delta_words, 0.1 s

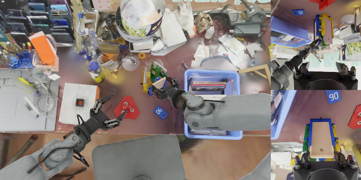R 102 1079 310, -34 73 59, -87 0 -50, 67. L -57 949 191, 66 38 65, -70 0 72, 76. Camera 1228, 0 97 25, 100 0 0

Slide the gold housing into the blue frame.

R left 1 down 1 away 7 tipaway 0 close 41 L right 0 tipaway 0
